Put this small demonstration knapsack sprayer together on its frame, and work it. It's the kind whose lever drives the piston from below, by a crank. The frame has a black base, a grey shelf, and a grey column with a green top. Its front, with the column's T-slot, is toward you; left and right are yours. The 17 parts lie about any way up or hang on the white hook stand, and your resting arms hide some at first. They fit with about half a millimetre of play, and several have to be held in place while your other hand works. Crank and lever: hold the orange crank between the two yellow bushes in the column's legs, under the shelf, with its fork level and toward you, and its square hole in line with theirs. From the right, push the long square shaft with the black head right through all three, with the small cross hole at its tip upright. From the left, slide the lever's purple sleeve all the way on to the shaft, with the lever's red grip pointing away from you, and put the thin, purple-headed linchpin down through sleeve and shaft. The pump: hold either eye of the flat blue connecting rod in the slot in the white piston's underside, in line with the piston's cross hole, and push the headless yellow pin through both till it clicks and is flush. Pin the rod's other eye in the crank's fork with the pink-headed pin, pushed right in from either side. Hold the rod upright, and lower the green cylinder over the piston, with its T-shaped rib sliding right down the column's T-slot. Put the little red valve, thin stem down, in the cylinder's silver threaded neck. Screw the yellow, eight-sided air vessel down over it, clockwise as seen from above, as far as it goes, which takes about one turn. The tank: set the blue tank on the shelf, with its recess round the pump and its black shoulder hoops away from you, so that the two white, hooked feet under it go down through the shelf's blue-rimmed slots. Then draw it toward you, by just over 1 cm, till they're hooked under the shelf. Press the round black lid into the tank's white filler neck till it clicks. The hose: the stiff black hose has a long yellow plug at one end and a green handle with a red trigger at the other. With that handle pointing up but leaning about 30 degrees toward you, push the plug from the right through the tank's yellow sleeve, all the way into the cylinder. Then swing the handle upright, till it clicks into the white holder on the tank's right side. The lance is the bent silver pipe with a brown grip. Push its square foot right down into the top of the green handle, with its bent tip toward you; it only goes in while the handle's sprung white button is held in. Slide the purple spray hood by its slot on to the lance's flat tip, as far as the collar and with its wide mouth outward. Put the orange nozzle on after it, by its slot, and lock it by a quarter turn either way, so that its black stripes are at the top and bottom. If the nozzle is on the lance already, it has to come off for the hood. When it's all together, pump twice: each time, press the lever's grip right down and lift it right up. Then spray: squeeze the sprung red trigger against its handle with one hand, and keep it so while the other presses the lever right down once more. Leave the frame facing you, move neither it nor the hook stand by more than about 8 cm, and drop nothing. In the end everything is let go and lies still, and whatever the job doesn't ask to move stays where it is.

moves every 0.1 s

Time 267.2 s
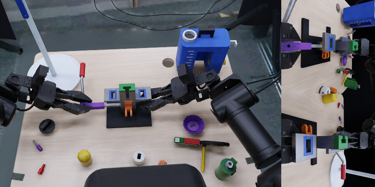C557 R501714376412547495494500600018e585668296 L457714374586550504506499400022e404651298

R496499498 L507498501
R496499498 L508498501
R496499498 L508498501
R496499498 L507498500
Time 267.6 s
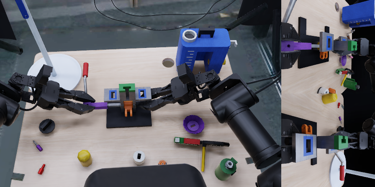C557 R501714376412547495494500600018e585668296 L460714374586550504505499400022e404651298

R496499498 L506498500
R496499498 L507498501
R496499498 L507498501
R496499498 L508498501
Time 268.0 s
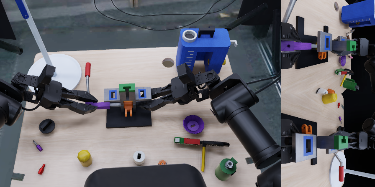C557 R501714376412547495494500600018e585668296 L461714375586550504505499400022e404651298

R496499498 L508498501
R496499498 L507498500
R496499498 L507498500
R496499498 L508498501
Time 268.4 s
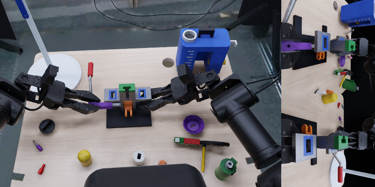C557 R501714376412547495494500600018e585668296 L464714375586550504506499400022e404650298

R496499498 L507498501
R496499498 L508498501
R496499498 L508498501
R496499498 L507498500
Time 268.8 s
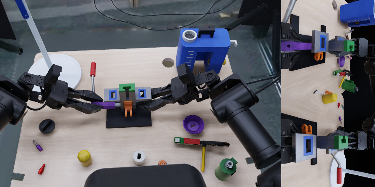C557 R501714376412547495494500600018e585668296 L466714375586551504506499400022e404650298

R496499498 L508498500
R496499498 L509498500
R497499499 L508498500
R497499499 L507498501
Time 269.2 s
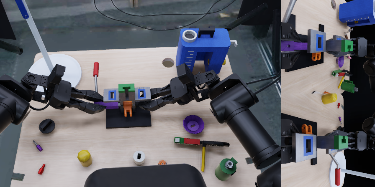C557 R500714376412547494494500600018e585668296 L469714375586550504506499400022e404650298

R497499499 L508498501
R498499499 L507498501
R498499499 L504498500
R498499499 L503498500
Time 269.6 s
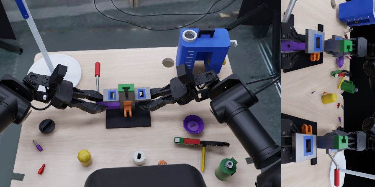C557 R500714376412547494494500600018e585668296 L470714375586551504506499400022e404650298

R498499499 L503498500
R498499499 L503498500
R498499499 L503498500
R498499499 L503498500
R498499499 L503498500
R498499499 L503498500
R498499499500500501514 L502499500
R498499499500500501510 L500499500
R498499499500500501508 L500499500500500500522
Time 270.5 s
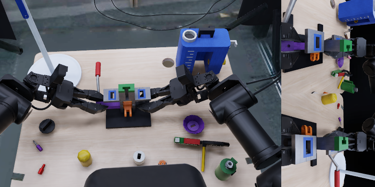C557 R500715375412547494493501600025e585669296 L471714375586551504505499400022e404650298

R500498502 L499499500500500500522
R500498502 L499499500500500500520
R501498502 L498500501500499500508
R501498502 L498500501
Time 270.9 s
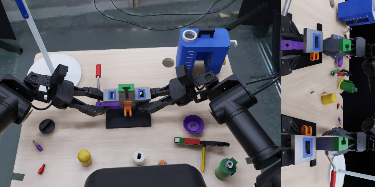C557 R500715375412547494493501600026e585669296 L471713375586550504505500400042e404650298

R501498502 L498501500
R501498502 L497501500
R501498502 L497501500
R511494502 L486494500
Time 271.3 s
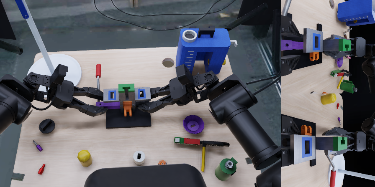C557 R500714375412546494493500600026e585668296 L470713375586550504505499400042e403649298

R522489503 L475487500
R528487503 L463485494501502504492
R527488502500500499500 L460487486502504506492
R516493501 L456493474504507511494
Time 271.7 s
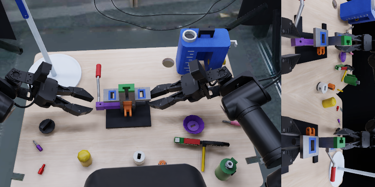C557 R509710376412547494493500600026e590667295 L459708372584554502502501400037e397645295

R506498501 L454499464506509515500
L455499461506511516500
L456499461506511515500e470483469
L457498461506511515500e473485466
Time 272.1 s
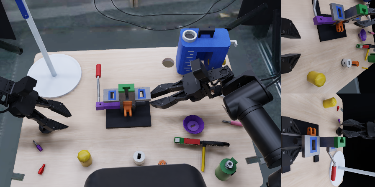C557 R510709376412547494494500600026e591666295 L438709354567574495484509402035e382635282

L456498462506510515500
L460498465506511516500
L463498468507512517500
L474498477507513518500
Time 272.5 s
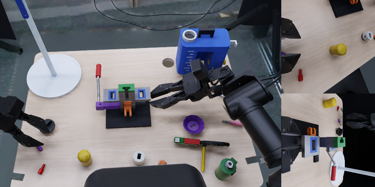C557 R510709376412547494493500600026e591666295 L422709340546588494465511407035e374629270

L482498485507512518500
L492497492507513518500
L493498495507512518500
L498498498507513518500
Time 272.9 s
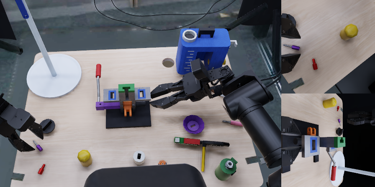C557 R510709376412547494493500600026e591666295 L419709337523597496449509415035e373626267

L498499499507513518500
L501499500507513518500
L501499499507512518500
L502499499504507510500
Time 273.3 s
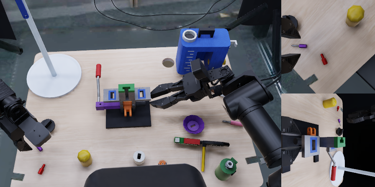C557 R510709376412547494493500600026e591666295 L418709337495600505432501427035e373626269

L502500498501502502500
L497500500
L497500500
L497500501
L498500501
L498500501
L498500501
L498500501
L498500501
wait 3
L499513500500501500500
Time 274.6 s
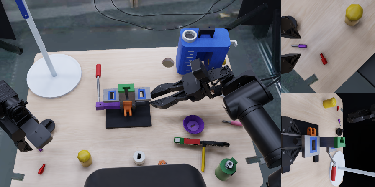C557 R510709376412547494493500600026e591666295 L418708337495600506431501427035e373626269

L499523501500502500500
L499524497
L499519498
L499517499499501501500
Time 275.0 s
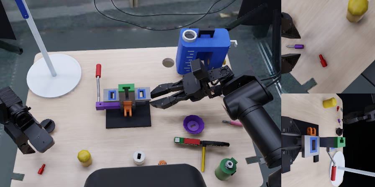C557 R510709376412547494493500600026e591666295 L418716338495600507430501428035e374628270

L500515498
L500513498
L500509499
L500508499
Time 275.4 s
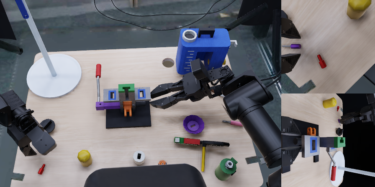C557 R510709376412547494493500600026e591666295 L418721338494600506430500429035e375629272

L500508499
L499509499
L499509499500501500500
L500507499
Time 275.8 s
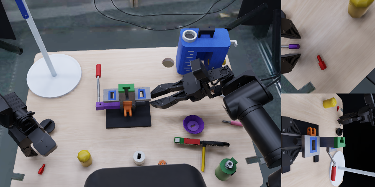C557 R510709376412547494493500600026e591666295 L418724338494600507429500429035e375630272

L500504498499501500465
L500502499499500500465
L500501499500500500475
L501501498500500500490
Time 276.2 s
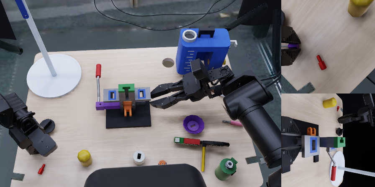C557 R510709376412547494493500600026e591666295 L418724338494600506429500429011e375630273

L501501498500500500490
L500501498499500500490
L500501498
L500501498
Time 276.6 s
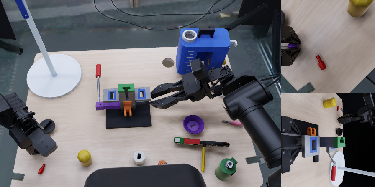C557 R510709376412547494493500600026e591666295 L418724338494600506429500429011e375630273

hold
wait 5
L500486499
L500471499
L503459510502498496490
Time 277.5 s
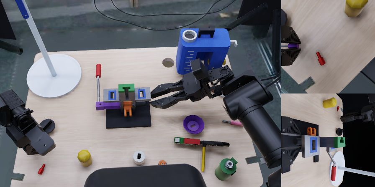C557 R510709376412547494493500600026e591666295 L418720336494600504429498429011e375629271

L506457515502495494490
L510466523502490489490
L515476530502486484490
L515482533501485483490
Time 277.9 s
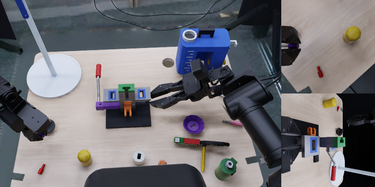C557 R510709376412547494493500600026e591666295 L424706344513599505441511420011e374626272

L515483533501485483490
L515484532501484483490
L515485531500484483490
L516486531500485483490
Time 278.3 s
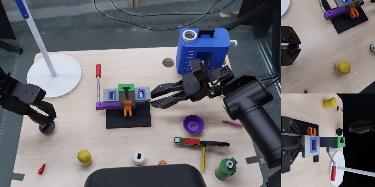C557 R510709376412547494493500600026e591666295 L431700356536593510465523409011e376627275

L515487530501485484490
L515488526500485484490
L516489524500485483490e502511500
L516492522500485483490e501512498
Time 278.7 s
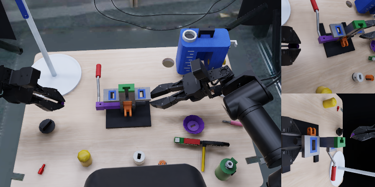C557 R510709376412547494493500600026e591666295 L438695367555581519491529405011e377630276

L517494519500485482490
L517495515500485483490
L516497512499485483490
L517498509499485483490
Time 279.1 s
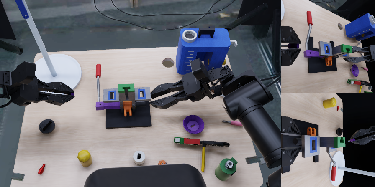C557 R510709376412547494493500600026e591666295 L445693373569565533520527406011e377633274

L517500508500485483490
L518501505500486483490
L518503503499486483490
L518504501499486483490
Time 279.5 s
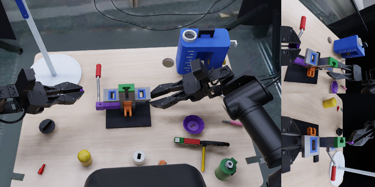C557 R510709376412547494493500600026e591666295 L453693375574546548546518413011e376638270

L518504500499486483490
L518505499499486483490
L520506498499486483490
L521507497499486483490
